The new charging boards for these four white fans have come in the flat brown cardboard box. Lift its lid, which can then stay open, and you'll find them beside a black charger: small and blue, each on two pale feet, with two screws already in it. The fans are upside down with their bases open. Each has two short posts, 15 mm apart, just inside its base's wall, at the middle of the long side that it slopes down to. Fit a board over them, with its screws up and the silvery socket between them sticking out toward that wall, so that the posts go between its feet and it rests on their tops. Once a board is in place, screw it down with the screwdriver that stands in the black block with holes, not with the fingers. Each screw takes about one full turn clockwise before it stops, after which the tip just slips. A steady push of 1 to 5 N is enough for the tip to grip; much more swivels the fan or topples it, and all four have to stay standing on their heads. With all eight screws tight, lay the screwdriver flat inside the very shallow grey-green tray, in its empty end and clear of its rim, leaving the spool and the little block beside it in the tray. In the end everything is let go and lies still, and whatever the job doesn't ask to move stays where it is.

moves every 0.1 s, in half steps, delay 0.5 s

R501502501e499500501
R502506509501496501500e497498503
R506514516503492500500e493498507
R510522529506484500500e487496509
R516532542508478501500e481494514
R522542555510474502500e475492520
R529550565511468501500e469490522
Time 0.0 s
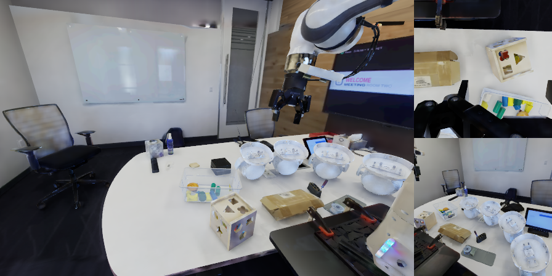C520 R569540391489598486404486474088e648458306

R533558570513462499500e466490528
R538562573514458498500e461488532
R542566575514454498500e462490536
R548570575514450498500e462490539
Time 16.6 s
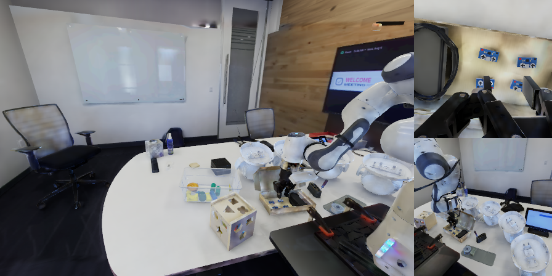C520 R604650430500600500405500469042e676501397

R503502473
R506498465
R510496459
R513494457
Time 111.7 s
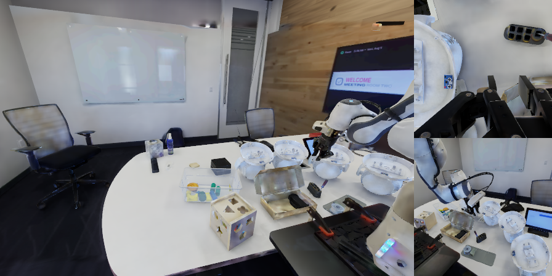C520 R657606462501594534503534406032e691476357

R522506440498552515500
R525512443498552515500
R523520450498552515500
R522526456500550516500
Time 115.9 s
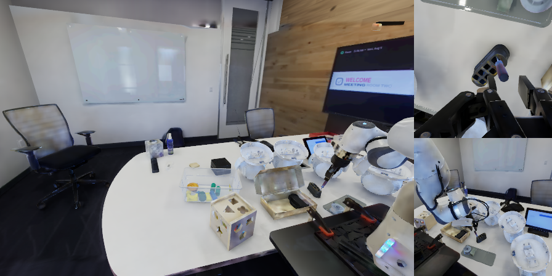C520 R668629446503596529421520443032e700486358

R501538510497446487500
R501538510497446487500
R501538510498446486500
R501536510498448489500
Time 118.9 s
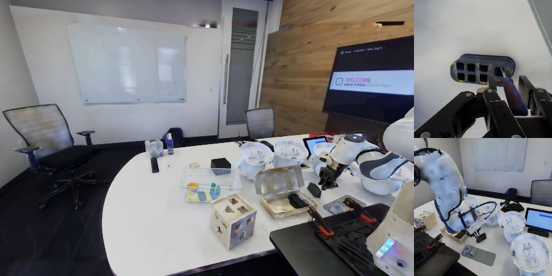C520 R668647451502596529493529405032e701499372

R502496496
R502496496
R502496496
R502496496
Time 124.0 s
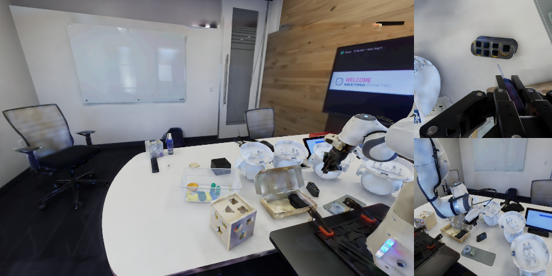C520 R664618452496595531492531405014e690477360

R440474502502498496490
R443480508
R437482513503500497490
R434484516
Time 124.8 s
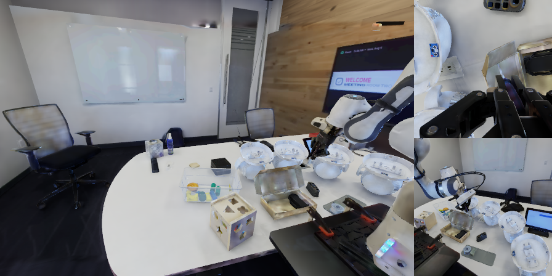C520 R642600452493594533497533406014e670462354

R476484521504506496490
R480486520504506496490
R488488519503506495490
R492488518503506495490
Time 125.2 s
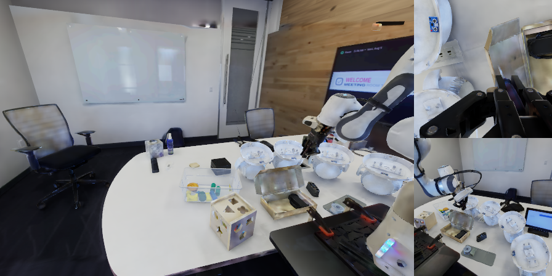C520 R631599453491594533499533406014e667462357

R495490515503506495490
R495490515503506495490
R495492515503506495490
R499492514502506493490
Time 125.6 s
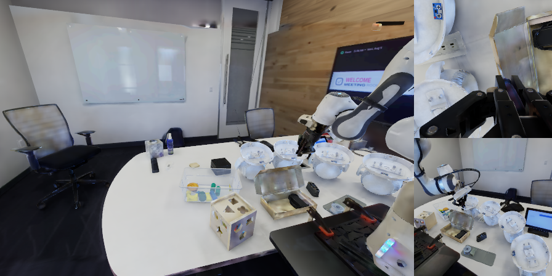C520 R625597454491594534499534406014e665462358

R506492513502508493490
R511494512502508493490
R515494511502508493490
R515494511502508493490
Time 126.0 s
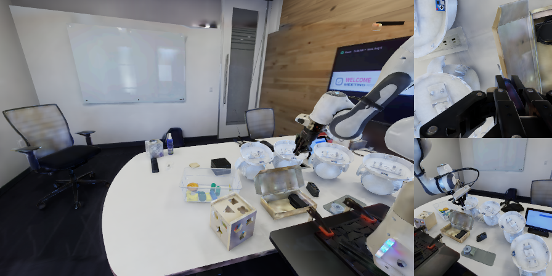C520 R622597455490593534499535406014e664462359

R515494511502508493490
R512496508502506493490
R510496505500504494490
R507498502
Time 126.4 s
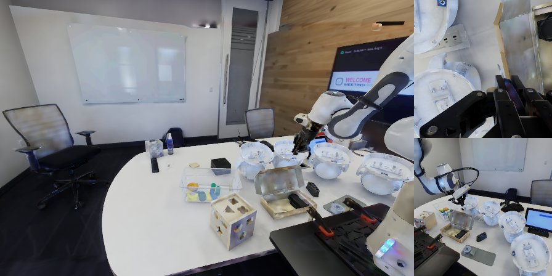C520 R620596456490593535499535406014e663462360

hold
hold
R496502498
R496502498
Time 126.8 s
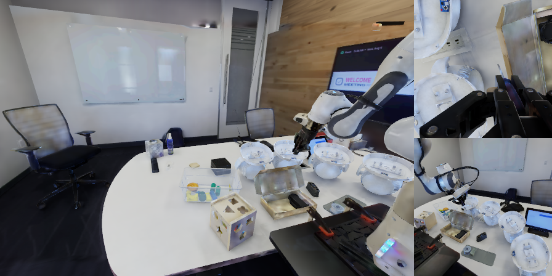C520 R622596457492593536497536407014e662461360

R496502498
R496502498
R496502498
R496502498
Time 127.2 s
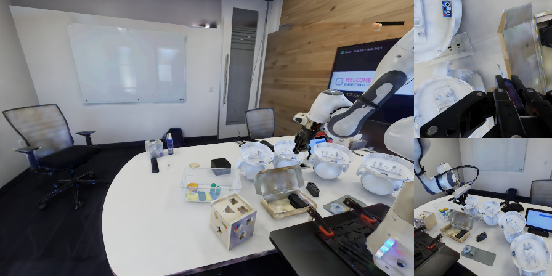C520 R623595457494593536497536407014e660461360

R496502498
R479502503500496503490e516508509
R438504515498492504490e542526532
R389506534500488506490e571554565
R351512558504490507490e590588602
R335522574506494510490e596616629
R348532579508498512490e585630635
R387538565506502513490e568620616
R436536546502502511490e549590579
R471530528499502508490
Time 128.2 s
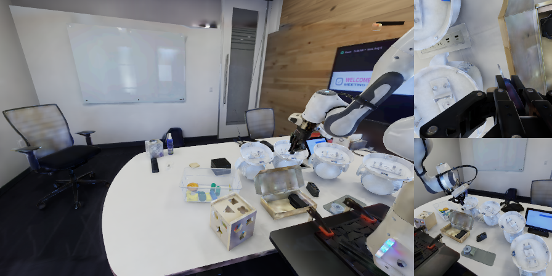C520 R614596458494593535501535406014e663464364

R495520518
R501512513
R502506509
R504506507
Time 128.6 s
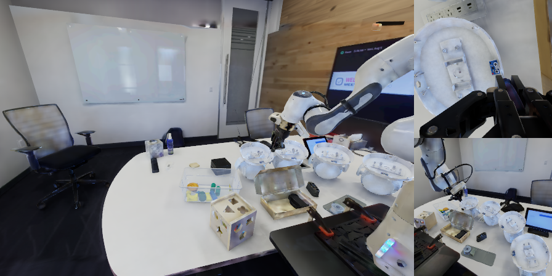C520 R593598467491592539501539408014e671475378

R502506506
R500504503
hold
hold
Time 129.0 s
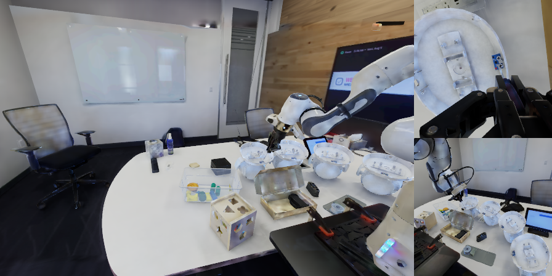C520 R590600469489592537499538407014e675482383

hold
hold
hold
R496502496501494499490
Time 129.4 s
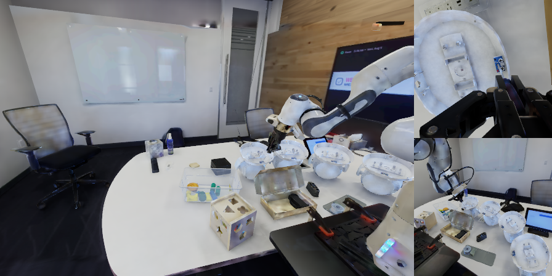C520 R591601470489592538500539408014e675482383

R492502491503488497490
R488504487503482495490
R486504481502478493490
R487506479502478493490
R493504483506442476490
R498504486510404459490
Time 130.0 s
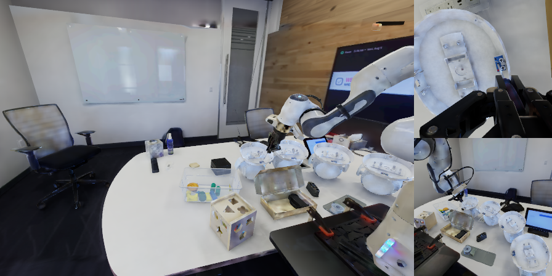C520 R590601470489591539501539408014e675482383

R501502489513376448490
R502502490513366443490
R502502490510398457490
R502502490511394455490
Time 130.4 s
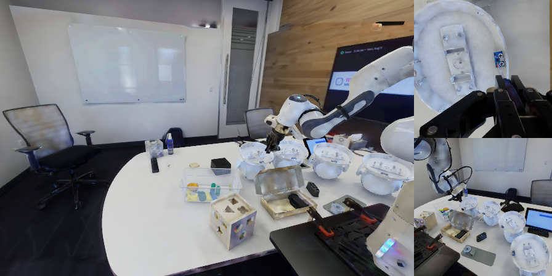C520 R588601469489591540514541410014e674482384

R502502490512382450490
R502500490513368443490
R502500490515360439490
R501500489517356437490
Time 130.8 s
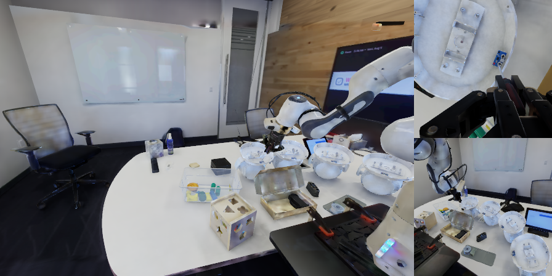C520 R588601469489591540564538433014e674482384

R504500489515358439490
R504500489510394454490
R504502489511394453490
R504500489513384448490
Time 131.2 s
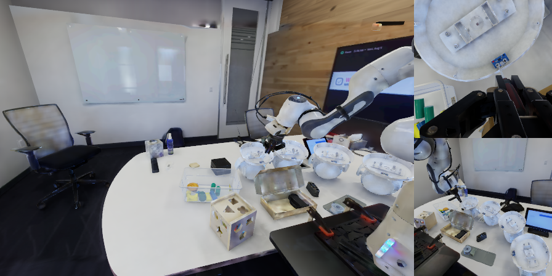C520 R588601469489591540597519483014e674482384

R505502488510410459490
R505500488504444475490
R506500489502472487490
R505500488499486493490
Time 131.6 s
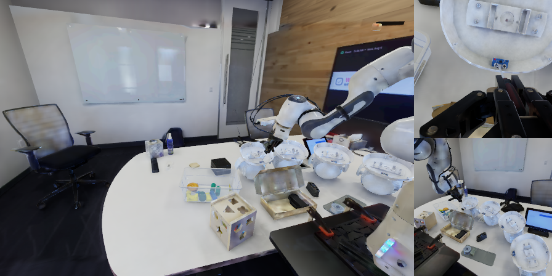C520 R588601469488591540588491546014e674482384

R505500488499492496490
R505500488499494496490
R506500489
R506498492
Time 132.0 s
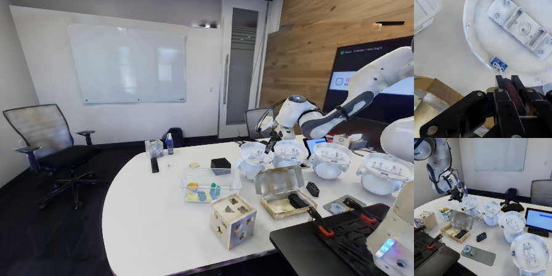C520 R588601469488591540561475575014e674482384

R506498495
R504496496
R503498497
hold
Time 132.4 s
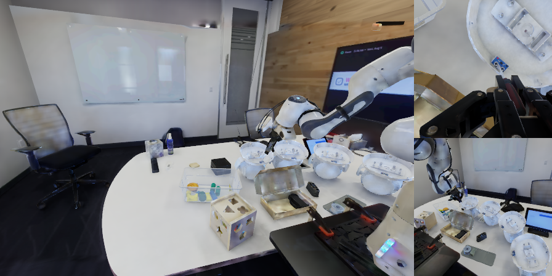C520 R587602468488591540557474578014e673482384

hold
hold
hold
hold
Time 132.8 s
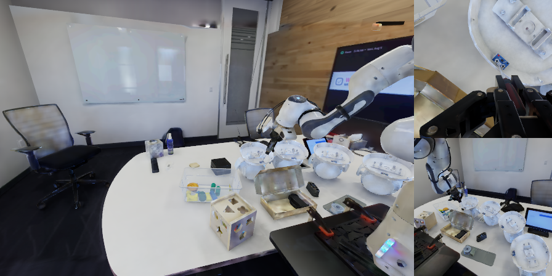C520 R588602467489591539556473578014e673481384

hold
hold
hold
R496506501e490498504
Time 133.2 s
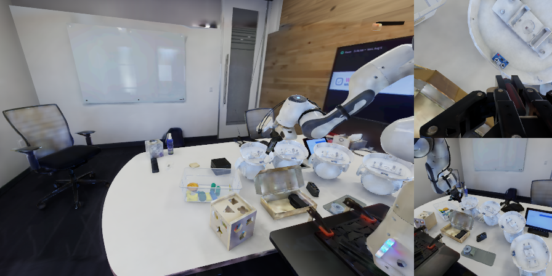C520 R588601467489591539556473578014e672480383

R493514507e463488509
R491518511e448482511
R491512514e451482508
R491498516
R493492517504500496490
R495494512
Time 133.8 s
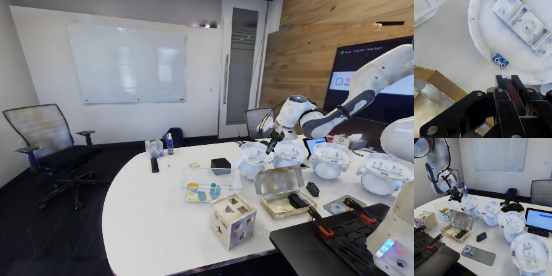C520 R588602467488591539557474578014e672480383

R496498511
R497500508
R495500507
R496498504
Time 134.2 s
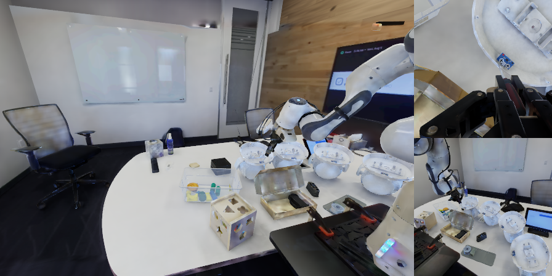C520 R588604467487592538556475579014e668479384

R497498503
hold
hold
R501506501
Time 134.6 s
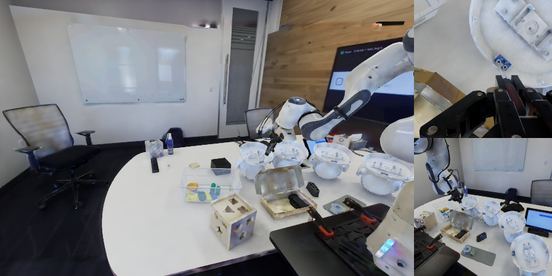C520 R587604468488591539556474579014e667478384

R500512503
R500510503
R497508503
R497504503
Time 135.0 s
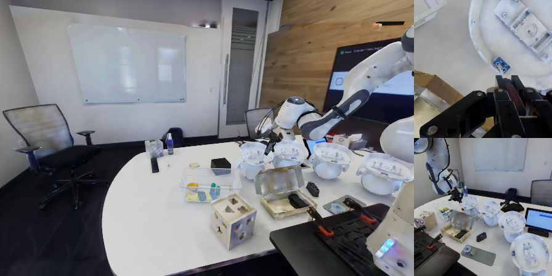C520 R587603469488591539556473579014e666478385

R497504503
R499504501
R499504501
R499504501
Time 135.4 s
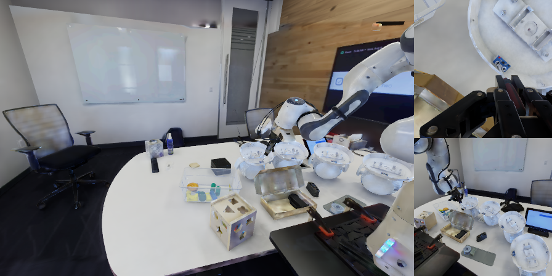C520 R587604469489591539556474578014e666478385

R499504501
R499504501
R499504501
R499504501
R499504501
hold
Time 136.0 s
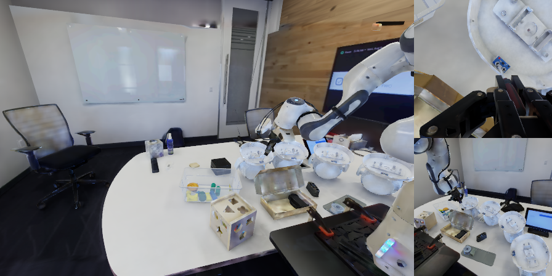C520 R587604469489591539556473578014e666478385

R500502500495544518490
R503502500489588536490
R503502500484616549490
R503502500488594540490
